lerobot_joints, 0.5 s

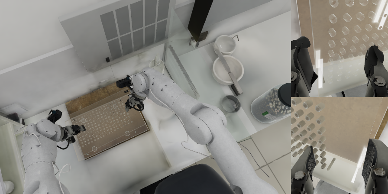R joints -154 99 104 -43 101 1 64, 537 -16 116, -5 37 -93, 13 -92 -37, 62. L joints 147 69 -100 -62 -91 -9 -56, 527 273 114, 5 -36 -93, 14 -92 37, 61. Camera 212 55 1183, 31 -14 -94, -41 -91 0
{"right_j1.pos": -154.3, "right_j2.pos": 99.3, "right_j3.pos": 103.6, "right_j4.pos": -42.8, "right_j5.pos": 101.1, "right_j6.pos": 1.2, "right_j7.pos": 63.8, "right_grip.pos": 51, "left_j1.pos": 146.6, "left_j2.pos": 69.2, "left_j3.pos": -99.8, "left_j4.pos": -61.5, "left_j5.pos": -91.3, "left_j6.pos": -9.4, "left_j7.pos": -56.0, "left_grip.pos": 51}

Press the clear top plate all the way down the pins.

{"right_j1.pos": -147.5, "right_j2.pos": 98.6, "right_j3.pos": 105.4, "right_j4.pos": -57.4, "right_j5.pos": 102.9, "right_j6.pos": 0.8, "right_j7.pos": 53.9, "right_grip.pos": 49, "left_j1.pos": 144.2, "left_j2.pos": 68.2, "left_j3.pos": -99.4, "left_j4.pos": -66.9, "left_j5.pos": -89.2, "left_j6.pos": -12.5, "left_j7.pos": -52.1, "left_grip.pos": 49}
